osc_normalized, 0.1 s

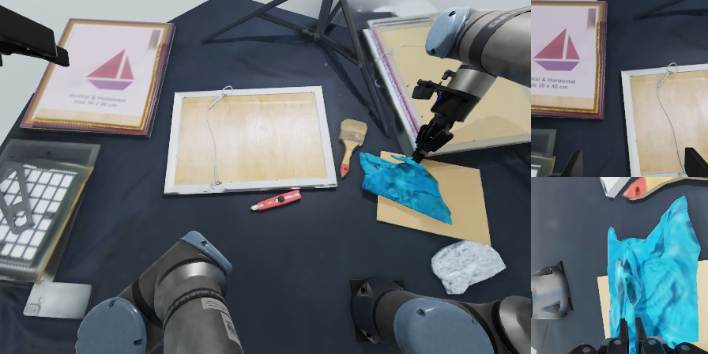R 377 -383 94, -66 34 -67, 61 -28 -74, 9. L 376 331 410, 47 0 -88, -1 -100 -1, 87. Camera 132 18 633, 33 1 -94, 1 -100 0

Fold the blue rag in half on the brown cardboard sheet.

[0.020, -0.010, 0.025, 0.000, 0.000, 0.000, 0.08, 0.000, 0.000, 0.000, 0.000, 0.000, 0.000, -0.99]
